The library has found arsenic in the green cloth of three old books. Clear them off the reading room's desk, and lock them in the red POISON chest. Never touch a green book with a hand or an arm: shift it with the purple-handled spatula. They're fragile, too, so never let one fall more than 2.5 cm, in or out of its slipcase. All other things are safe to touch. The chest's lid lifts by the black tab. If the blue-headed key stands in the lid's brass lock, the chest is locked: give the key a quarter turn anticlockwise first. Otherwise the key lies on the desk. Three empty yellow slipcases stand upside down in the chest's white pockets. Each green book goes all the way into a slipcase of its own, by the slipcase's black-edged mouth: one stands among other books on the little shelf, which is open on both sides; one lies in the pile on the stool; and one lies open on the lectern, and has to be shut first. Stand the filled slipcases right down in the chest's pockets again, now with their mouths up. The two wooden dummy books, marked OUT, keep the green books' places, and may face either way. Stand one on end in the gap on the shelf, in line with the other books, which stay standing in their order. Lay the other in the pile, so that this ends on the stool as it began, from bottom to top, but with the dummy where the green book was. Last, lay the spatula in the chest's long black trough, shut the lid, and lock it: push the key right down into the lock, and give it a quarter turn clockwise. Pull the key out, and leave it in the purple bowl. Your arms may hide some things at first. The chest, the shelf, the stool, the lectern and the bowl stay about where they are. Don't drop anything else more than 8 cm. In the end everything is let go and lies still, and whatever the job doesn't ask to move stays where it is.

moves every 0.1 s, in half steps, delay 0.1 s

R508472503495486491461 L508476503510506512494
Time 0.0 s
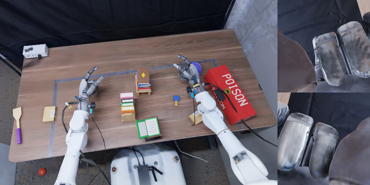C564 R552717402409489540469454417095e609693263 L450715383585492553457548576094e432693236

R515446507493474483461 L513450506520510526494
R533424509496472475485 L513434510525512531500
R532428505498472473500 L511434510525512531500
R539446498501478468500 L513442508523512530500
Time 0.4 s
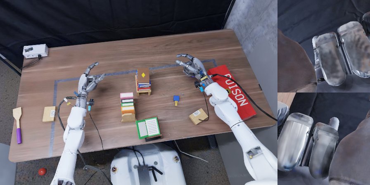C564 R556708402403506522478453415054e620685266 L454705383589501545456527586089e430691240

R542456493504482466500 L513444508523510530500
R541470486506484463500 L515446507523510530500
R543478485508486463500 L515448505523512532500
R544486481510490463500 L516452503523512532500
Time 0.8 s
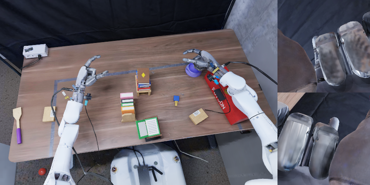C564 R564702400405530511477462410054e631674267 L458695383591513539461504592089e428687246

R542492479510494461500 L514454502525510532500
R539500474510496461500 L516460503525510531500
R539504472510496461500 L514462502523510530500
R537510472510498461500 L516464501523510530500
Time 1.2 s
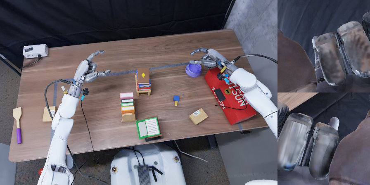C564 R572701396415551511472474407054e638665265 L461689383590526535468483593089e426683252

R537514472510500461500 L518464499523510532500
R531516469510500461500 L516470499523510532500
R531518469510502461500 L517470497525510532500
R530520468510502461500e516484466 L516474499523510532500
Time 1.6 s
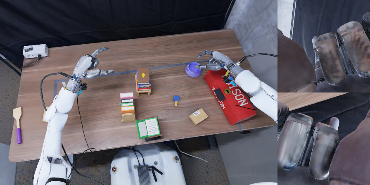C564 R581703391434573518466493406054e645655259 L466684381584542534484460590089e425676259

R528522468510502461500e510498465 L519474497523510530500
R526520468510506465500 L519478497523510530500
R525518470512506463500 L519482495523510532500
R522522467510504461500e506498477 L519486495523510532500
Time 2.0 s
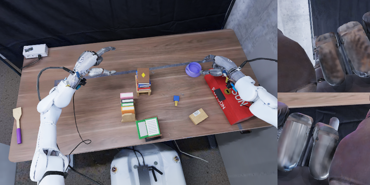C564 R587707387455585526463508408054e647652255 L471681380577553535499446584089e424671264

R520528467508504463500e502514478 L521484493523510532500
R517526468508508465500 L526488492523512532500
R517526470510508463500 L526490492523512532500
R513528468508506463500e496516501 L526496492523510532500
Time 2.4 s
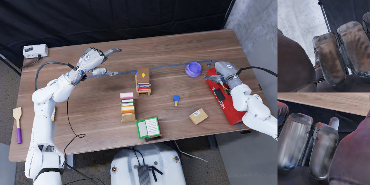C564 R593711381485592536463528412054e648652252 L476681378565566539521435573089e421666267

R513530468506506464500e491530503 L526498492523510532500
R509532469506508466500 L526504492521512532500e482476499
R509532471506508464500 L526504492521512532500e482474501
R505536470506508464500 L525508494523512534500
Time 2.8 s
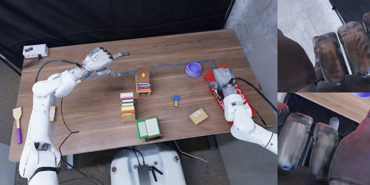C564 R598715376513590542467544416054e645657254 L481683376552572545541432561089e419663267

R507538471506510464500e473560518 L527510494523510534500
R505542468502510464500e465566515 L529512497521510534500
R509546469502512464500 L529516495521512534500
R513544472502512464500 L529518497521514534500
